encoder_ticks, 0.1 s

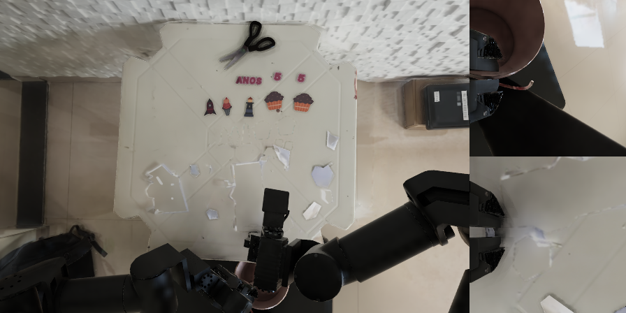R joints -83 -29 123 -143 -152 -39 -73, 177 -35 15, 1 0 -100, -13 -99 0, 12. L joints -19 52 -82 -138 -8 40 -55, 2 6 -35, -50 -49 -72, -81 54 20, 10. Camera 315 -4 895, 7 6 -100, 2 -100 -5
1101,1721,3448,416,321,1603,1219,12,1837,2643,1117,474,1958,2498,1420,10

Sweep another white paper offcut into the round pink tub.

1114,1743,3467,393,345,1566,1209,12,1837,2643,1117,474,1958,2498,1420,0
